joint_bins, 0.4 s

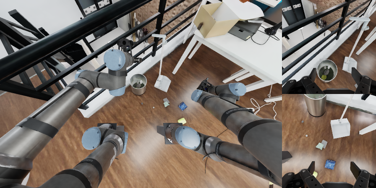R joints -113 -91 -142 -25 103 -73, 335 -498 606, 28 13 -95, 76 -63 13, 88. L joints -100 -81 -126 -21 89 -7, 505 52 838, 65 -13 -75, -10 -99 9, 88. Camera 78 -7 1322, 33 0 -94, -1 -100 0

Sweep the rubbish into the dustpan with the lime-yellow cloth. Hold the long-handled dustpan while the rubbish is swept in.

124 114 126 140 127 113 255 122 117 130 139 131 124 255
